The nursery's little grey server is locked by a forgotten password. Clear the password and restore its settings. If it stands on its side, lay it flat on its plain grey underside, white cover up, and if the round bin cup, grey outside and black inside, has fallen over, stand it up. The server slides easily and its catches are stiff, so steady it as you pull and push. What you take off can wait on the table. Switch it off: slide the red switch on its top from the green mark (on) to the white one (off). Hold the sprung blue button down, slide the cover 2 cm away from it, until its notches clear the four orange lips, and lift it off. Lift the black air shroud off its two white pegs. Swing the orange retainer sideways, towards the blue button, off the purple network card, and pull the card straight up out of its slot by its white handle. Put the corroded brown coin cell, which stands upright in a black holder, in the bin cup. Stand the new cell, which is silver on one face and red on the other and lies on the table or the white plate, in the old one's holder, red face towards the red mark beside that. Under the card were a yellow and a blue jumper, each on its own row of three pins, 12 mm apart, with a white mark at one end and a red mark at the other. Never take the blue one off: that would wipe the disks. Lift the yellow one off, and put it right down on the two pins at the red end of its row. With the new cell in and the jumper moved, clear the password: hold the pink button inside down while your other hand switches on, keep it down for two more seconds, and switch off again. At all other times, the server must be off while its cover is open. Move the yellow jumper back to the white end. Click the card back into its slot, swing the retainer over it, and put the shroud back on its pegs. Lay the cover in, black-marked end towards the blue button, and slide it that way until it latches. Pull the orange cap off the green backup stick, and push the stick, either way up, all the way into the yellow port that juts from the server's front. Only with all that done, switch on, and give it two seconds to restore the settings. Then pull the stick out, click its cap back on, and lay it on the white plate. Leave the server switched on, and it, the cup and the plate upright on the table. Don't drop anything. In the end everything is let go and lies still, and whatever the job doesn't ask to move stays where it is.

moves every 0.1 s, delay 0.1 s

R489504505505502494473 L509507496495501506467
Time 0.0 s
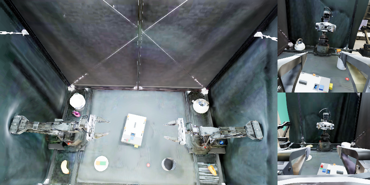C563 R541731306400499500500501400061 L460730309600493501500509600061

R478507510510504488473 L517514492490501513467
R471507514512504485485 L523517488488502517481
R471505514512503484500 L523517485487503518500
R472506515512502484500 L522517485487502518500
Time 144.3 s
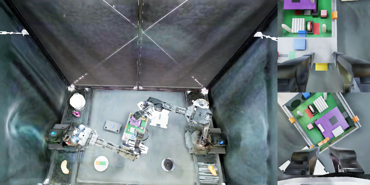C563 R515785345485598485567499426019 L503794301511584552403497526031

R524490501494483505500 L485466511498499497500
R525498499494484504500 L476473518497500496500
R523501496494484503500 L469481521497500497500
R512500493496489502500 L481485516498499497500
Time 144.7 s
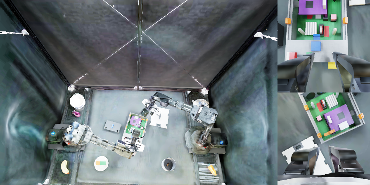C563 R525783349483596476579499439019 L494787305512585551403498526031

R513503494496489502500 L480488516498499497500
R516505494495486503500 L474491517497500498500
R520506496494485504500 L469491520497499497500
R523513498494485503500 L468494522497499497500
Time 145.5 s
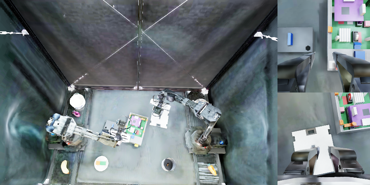C563 R543792352485591460594501466019 L469787317511588546403499525031

R522532496492485501500 L470506519498500499500
R515525495494489501500 L480504514
R506516492496493500500 L484503512
R500509491497495499500 L486503511499500499500
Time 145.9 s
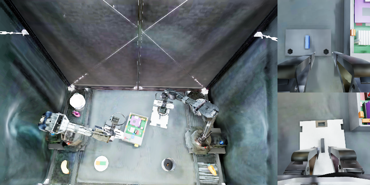C563 R549797354487589456597501474019 L460790322510589545403499524031

R498507491498496499500 L487502510
R497507491498496499500 L490502510
R497506491498496499500 L492501508
R497506491498496499500 L494500507499501499500
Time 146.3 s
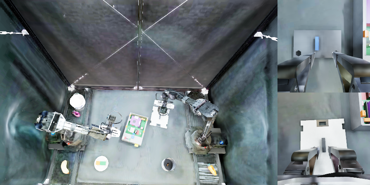C563 R549798353488588455597500475019 L456791324510589544403499524031

R497505492498496499500 L495500506
R498503494 L496501506
R499501497 L496501505
L496501506
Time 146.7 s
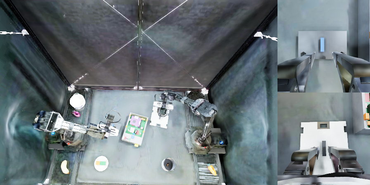C563 R548799351490588453597499477019 L453792325511589543403499525031

L498499505
L501498504
L503498503
L503498503
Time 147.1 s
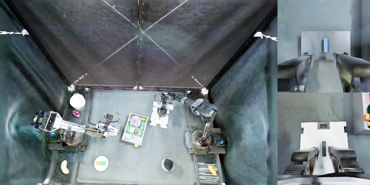C563 R548799351490588453597499477019 L452792326511589543403500525031

L503499502
L503498502
L502498501
L502499501
hold
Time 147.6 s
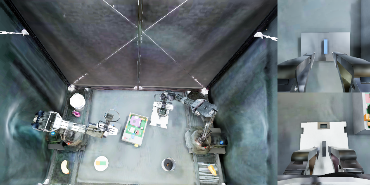C563 R548799351490588453597499477019 L453792327511589544403500525031

hold
R500507501501500501513 L504504505
R500512500501500502513 L507507510500499498500
R501513499501500502507 L507507511
R503514498499501500500 L504508506
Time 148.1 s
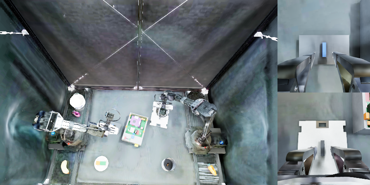C563 R548801352488588455598502478031 L454794329512589544403501525031

R504513498499501498500 L501509502
R504512499498501497500 L499510499500500499500
R504508499 L498510499
R503505499 L497511499499500501500
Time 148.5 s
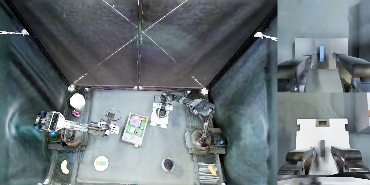C563 R548805351489588453598500478031 L455796330514589544403503525031

R502501500 L496512499499500503500
L496511499
L496507499
L496504499
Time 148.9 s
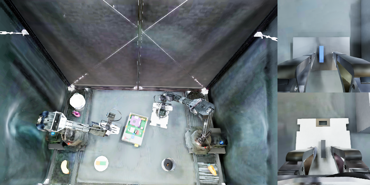C563 R548805351489588453598500478031 L456798330513589543403502526031

L496503500
L496503500
L496503500
L497503499
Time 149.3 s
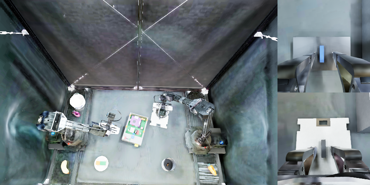C563 R548805351490588453598500478031 L455799330512589543403501526031

L498502499
hold
hold
hold
R501501499500500500469 L500500500500500500468
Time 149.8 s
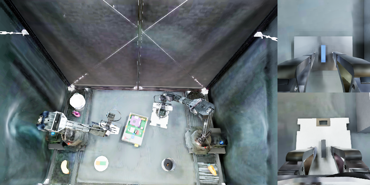C563 R548805351490588453597500478031 L455799330512589543403501525031

R500501500500500500469 L500500500500500500468
R500500500501500500483 L500500500500500500483
R500500500501500500491 L500500500500500500494
R500500501500500500491 L500500500500500500494
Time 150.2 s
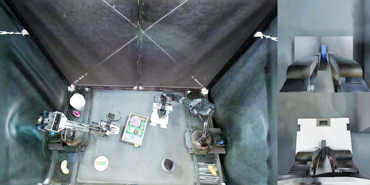C563 R548805351490588453597499478010 L454799330512590543403501525007

R500500500500500500491 L500500500500500500494
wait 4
L501488500
L501475500
L503463500
L507456500
L507462499
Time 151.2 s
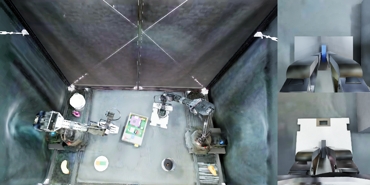C563 R548805351490588453597499478010 L454790329511590543403500525007

L510462499
L514460499
L514461499
L525470498
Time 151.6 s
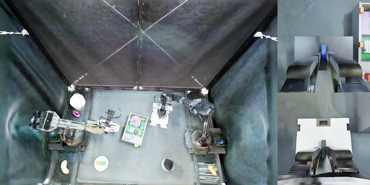C563 R548805351490588453597499478010 L458777329510590543403500524007

L536478497501502498494
L542483496
L543490496
L545495495500502498494
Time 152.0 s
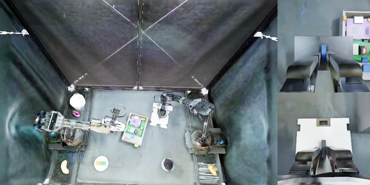C563 R548805351490588453597499478010 L471773328511590543403500524007

L545498495500502498494
L546501494500502497494
L545504494501502497494
L543504494501502497494
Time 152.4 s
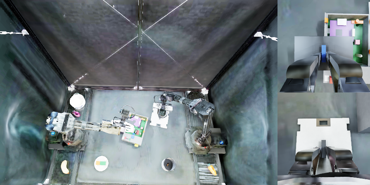C563 R548805351490588453597499478010 L483776327511590543403500525007

L530500496501502497494
L526499497500501497494
L526499497500501497494
L525499497500501497494
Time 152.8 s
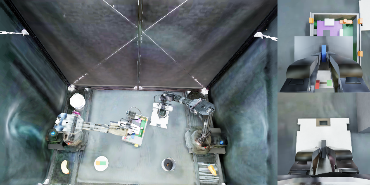C563 R548805351490588453597499478010 L493780326512590543403501525007

L522497497501501497494
L519496497501501497494
L516495498500501497494
L511493498500501497494
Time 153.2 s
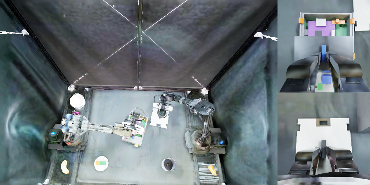C563 R548805351490588453597499478010 L498782326512590543403501525007

L507495498500501497494
L504496498500501497494
L503498498
L501501498
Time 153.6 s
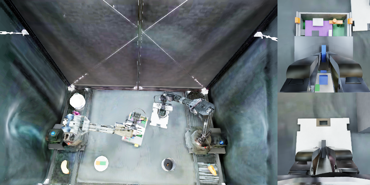C563 R548805351490588453597499478010 L498783326513590542403502525007

L501500499
L501497499
L502495499
L502495499
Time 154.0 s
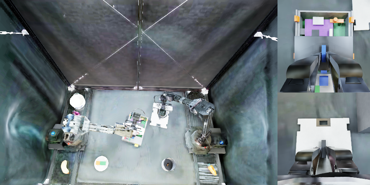C563 R548805351490588453597499478010 L498784325513589543403502526007

L502494499
L502495499
L501495499
L501495500
L501495500
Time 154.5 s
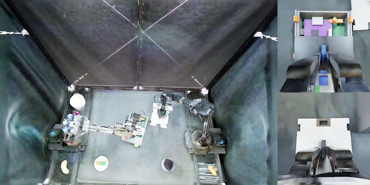C563 R548805351490588453597499478010 L498783325514589543404503526007

L500497500
L501498500
hold
hold
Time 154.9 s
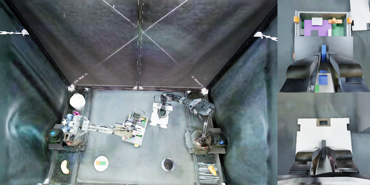C563 R548805351490588453597499478010 L499783325515589543404503526007

hold
L500503500
L499507500
L499509500
L498511500
L498510500
L498511500
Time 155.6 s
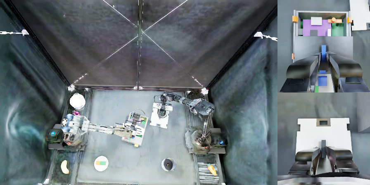C563 R548805351490588453597499478010 L499784325516589543404505526007

L497513499
L497513499
L498511499
L498509500
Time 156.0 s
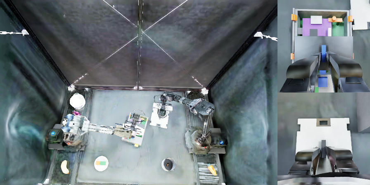C563 R548805351490588453597499478010 L499786325516589543404505526007

L498508501
L498507500
L498507501
L498506500
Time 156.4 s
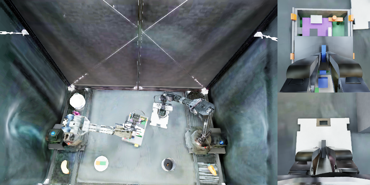C563 R548805351490588453597499478010 L498787325516589543404504526007

L499503500
L499502500
hold
hold
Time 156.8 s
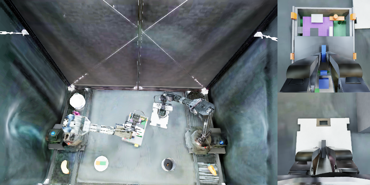C563 R548805351490588453597499478010 L498788325515589543404503526007

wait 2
L500505501
L500511501
L500515502
L501515501
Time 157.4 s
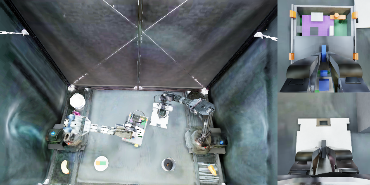C563 R548805351490588453597499478010 L498791325515589543404503526007

L501510501
L501508501500500501494
L500507501
L500508501
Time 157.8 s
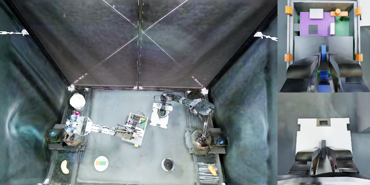C563 R548805351490588453597499478010 L498795325514589543404502526007

L500505501
L500506501
L501507501500500501494
L501508501
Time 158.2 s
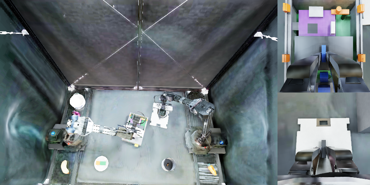C563 R548805351490588453597499478010 L498797325513589543404502526007

L501505501
hold
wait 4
R500485500 L501500500500500501514
R500470500 L501500500500500501514
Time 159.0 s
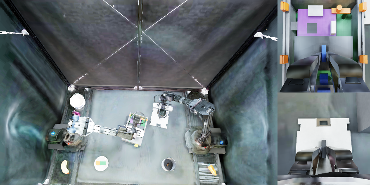C563 R549804351491588453597498477010 L498798325513589543404501526014

R499470501 L501500500499500500510
R497464503 L502497500
R496459503 L501497501
R496465503 L501497501
